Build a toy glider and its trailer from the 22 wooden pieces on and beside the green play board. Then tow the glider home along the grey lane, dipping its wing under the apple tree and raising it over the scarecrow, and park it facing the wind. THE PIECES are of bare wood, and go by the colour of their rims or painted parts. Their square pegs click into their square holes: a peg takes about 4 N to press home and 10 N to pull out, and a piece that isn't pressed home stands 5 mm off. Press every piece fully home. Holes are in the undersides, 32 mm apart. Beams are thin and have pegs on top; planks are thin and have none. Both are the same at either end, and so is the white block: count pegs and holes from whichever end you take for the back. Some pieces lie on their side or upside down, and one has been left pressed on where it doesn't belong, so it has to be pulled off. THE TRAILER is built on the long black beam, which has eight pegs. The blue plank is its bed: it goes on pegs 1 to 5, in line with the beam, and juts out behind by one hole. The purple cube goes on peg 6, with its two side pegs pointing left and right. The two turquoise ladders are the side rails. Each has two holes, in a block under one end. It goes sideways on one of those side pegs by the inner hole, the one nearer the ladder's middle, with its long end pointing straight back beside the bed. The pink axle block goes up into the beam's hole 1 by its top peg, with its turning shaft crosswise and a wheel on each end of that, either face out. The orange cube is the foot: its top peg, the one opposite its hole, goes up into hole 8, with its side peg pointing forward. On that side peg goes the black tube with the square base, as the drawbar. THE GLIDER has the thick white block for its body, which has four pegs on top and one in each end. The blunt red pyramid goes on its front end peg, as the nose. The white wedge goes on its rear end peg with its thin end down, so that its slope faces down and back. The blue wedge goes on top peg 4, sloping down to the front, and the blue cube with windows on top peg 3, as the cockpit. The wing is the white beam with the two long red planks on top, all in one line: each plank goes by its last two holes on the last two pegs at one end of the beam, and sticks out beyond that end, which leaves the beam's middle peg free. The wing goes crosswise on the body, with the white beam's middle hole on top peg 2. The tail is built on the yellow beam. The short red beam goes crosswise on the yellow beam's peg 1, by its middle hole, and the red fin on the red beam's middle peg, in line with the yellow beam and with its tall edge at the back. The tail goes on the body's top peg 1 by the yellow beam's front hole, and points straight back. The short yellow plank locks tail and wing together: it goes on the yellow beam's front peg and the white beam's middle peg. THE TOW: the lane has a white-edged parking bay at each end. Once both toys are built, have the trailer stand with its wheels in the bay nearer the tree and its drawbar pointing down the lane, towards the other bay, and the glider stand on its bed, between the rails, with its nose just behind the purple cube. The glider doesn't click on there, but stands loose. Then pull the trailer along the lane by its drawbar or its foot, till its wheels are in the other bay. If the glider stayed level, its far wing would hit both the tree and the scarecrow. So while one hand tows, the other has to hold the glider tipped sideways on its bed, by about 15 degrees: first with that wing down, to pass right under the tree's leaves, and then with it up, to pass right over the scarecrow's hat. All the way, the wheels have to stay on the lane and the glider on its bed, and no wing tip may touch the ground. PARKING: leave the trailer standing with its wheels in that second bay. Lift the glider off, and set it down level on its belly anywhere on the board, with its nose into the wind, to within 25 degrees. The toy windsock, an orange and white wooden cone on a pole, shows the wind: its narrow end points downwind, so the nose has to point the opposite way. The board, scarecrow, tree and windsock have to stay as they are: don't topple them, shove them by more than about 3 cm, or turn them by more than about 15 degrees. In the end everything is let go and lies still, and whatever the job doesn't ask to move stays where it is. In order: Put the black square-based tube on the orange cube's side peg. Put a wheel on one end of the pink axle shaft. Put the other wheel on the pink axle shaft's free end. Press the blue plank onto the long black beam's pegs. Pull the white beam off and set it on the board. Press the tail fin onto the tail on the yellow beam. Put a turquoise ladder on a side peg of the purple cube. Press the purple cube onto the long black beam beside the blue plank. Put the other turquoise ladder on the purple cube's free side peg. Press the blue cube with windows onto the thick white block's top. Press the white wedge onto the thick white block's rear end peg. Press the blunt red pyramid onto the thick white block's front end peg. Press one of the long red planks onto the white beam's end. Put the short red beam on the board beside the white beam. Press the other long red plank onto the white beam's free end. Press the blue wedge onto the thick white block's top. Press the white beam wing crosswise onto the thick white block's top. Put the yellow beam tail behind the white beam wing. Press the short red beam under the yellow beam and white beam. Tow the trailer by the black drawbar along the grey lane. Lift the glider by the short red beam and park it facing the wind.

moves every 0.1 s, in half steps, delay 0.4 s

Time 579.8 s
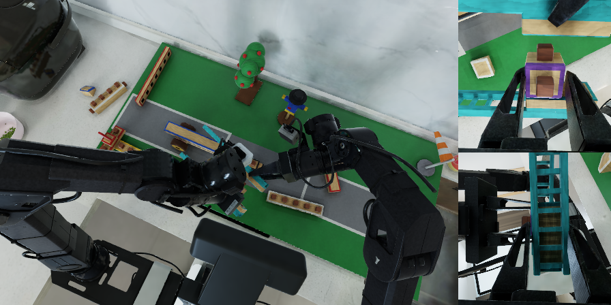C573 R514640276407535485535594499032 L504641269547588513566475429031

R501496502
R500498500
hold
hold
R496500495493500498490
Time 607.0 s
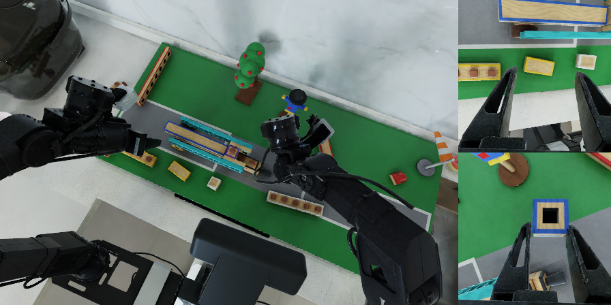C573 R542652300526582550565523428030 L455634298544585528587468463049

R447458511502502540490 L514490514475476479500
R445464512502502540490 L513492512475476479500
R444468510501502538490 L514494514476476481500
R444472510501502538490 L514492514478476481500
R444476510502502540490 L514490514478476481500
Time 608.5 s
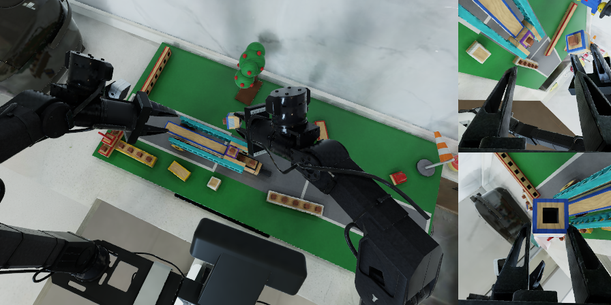C573 R501632308441560554503568427030 L468627306576563517547429553049

R470498500501500519490 L514502503488490490500
R470500500501500519490 L514500503490492491500
R474504499499500515490 L511502502491494493500
R482504498499500509490 L509502501493496494500
R482500498499498509490 L511504500494496496500
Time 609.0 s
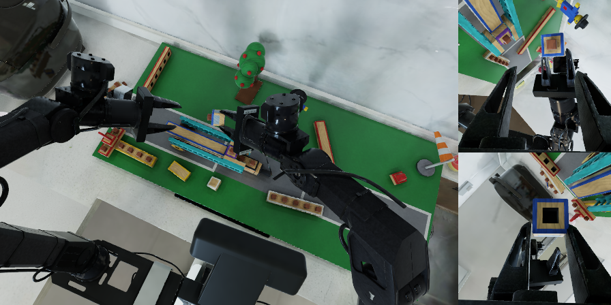C573 R494633310431547555488567427030 L471627309580556520531432567049

R480496499500498511490 L515504501492494495500
R480498499498500511490 L518506502492494495500
R480500497498500511490 L513508501494496496500
R486500497500500506490 L508506499
R492500495 L504502499
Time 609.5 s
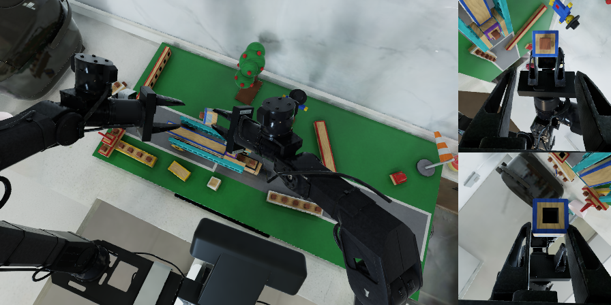C573 R490633310427541555481565427030 L474627309582553521523435572049

R494498496
R494498496
R495496498
R495496498
R497496499
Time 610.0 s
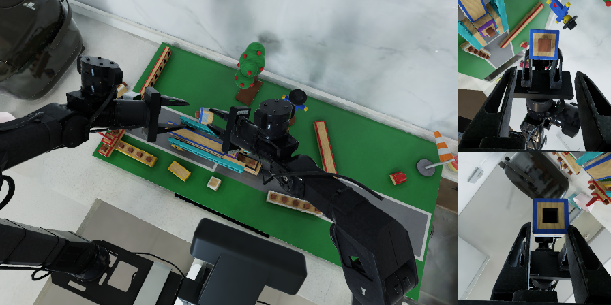C573 R488633310426538555479565427030 L475627310583552521521436574049

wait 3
L511512507
L524520512501502497500
L518516508
L515518505
L517516506502500499500
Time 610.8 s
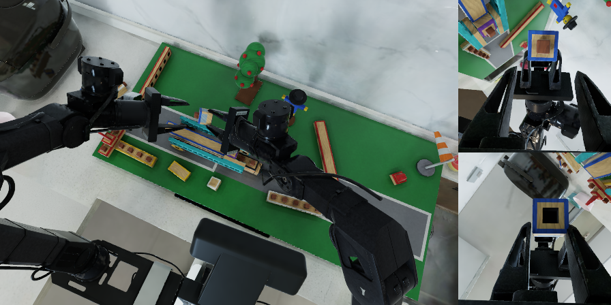C573 R488633310425538555479564426030 L476628310583552521521436574049

L519512506
L514514503
L512510504
L514506503
L514506503
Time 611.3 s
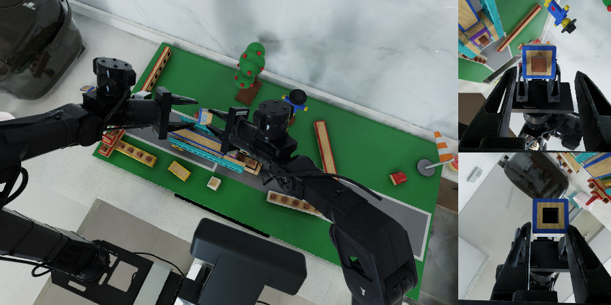C573 R488633310425538555479564426030 L481632312584550521521435573049

L511504502
L508502504
L508500504
L505498502502502499460
L503498501501502497460
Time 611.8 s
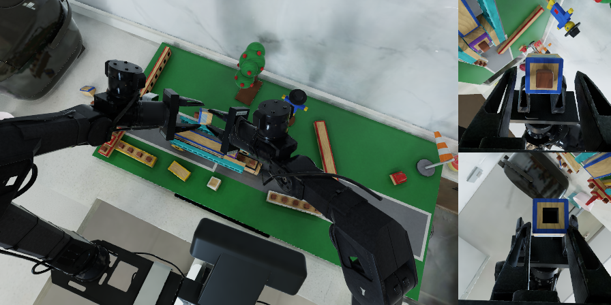C573 R488633310425538555479564426030 L484634313584551521521435573049

L501498502502500499465
L501498502502500499470
L501496502502500499470
L501496502502500499470
L501496502
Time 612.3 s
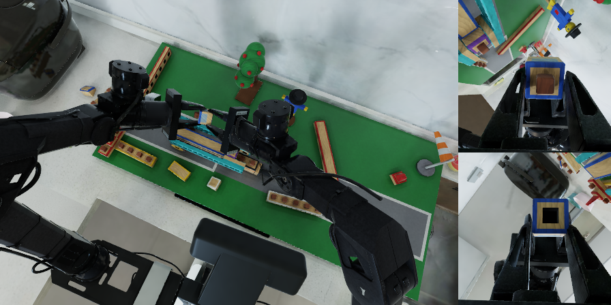C573 R488633310426538555479564427030 L485635313584551521522435573031

hold
hold
hold
R499500498500498500520
R499500498500500500520
R500500500500500500516
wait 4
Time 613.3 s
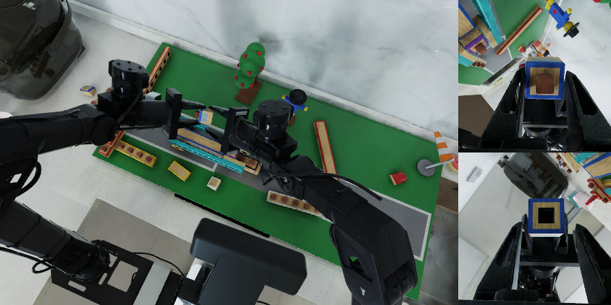C573 R488633310425538554479564426048 L485634313584550521521434573031

R518490487504498499500
R537480473505498496500
R525464465517494489500
R508454469530490482500
R490460467532488482500 L479510512501500508490
R478464463530484482500 L457518522501500519490
R482470468528486483500 L439520536501496525490
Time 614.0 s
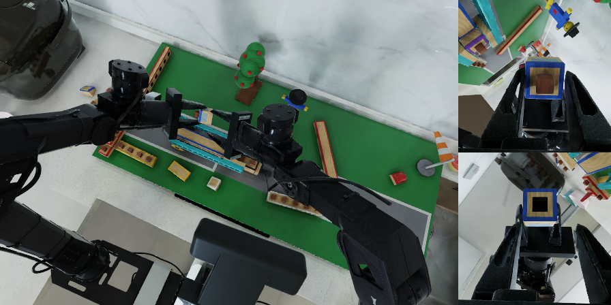C573 R491630305425538554484569430048 L485634313584550521521435573031

R486472473526490484500 L432520540500494528490
R490478478519492489500 L443518536500494523490
R490482478519490489505 L443518536500496523490
R490484480522490485505 L437520537500498528490
R490486480521490488500 L441518535501496525490
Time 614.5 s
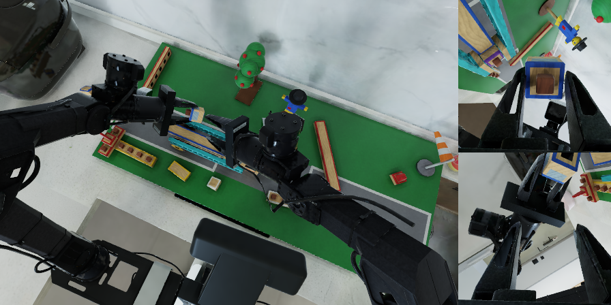C573 R488622299425536556504586450048 L475638317575563521532438572031

R492486479521490488500 L441516535500494523490
R494490479523490487500 L434518535500496528490
R493490481519492489500 L440516533501496525490
R496494482519492489500 L442516533500496523490
R495496481523490487500 L436518535502496527490
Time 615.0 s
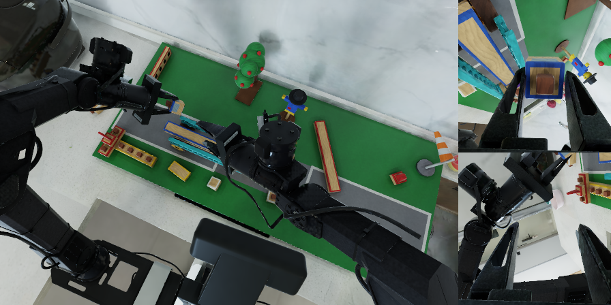C573 R486619294424534555518593467053 L462642325559577522544446571031

R497496482521490488500 L440518533500496523490
R497500482520490486500 L441516531500496523490
R497502482522490485500 L434518535502496527490
R497502482519492489500 L442516533500496523490
R500506483519492489500 L439518531500496523490
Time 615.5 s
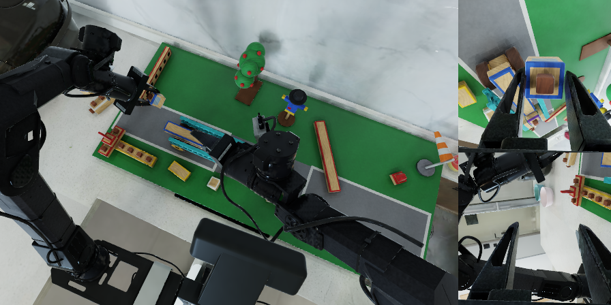C573 R484618289423532555532594490053 L446647333537590524556458572031

R502510482522490485500 L434518533500498528490
R503510484521490488500 L438516529500498523490
R502512482519490489500 L441518531500496523490
R504514482522490485500 L435520531502496527490
R505514485519492489500 L441520531500498523490
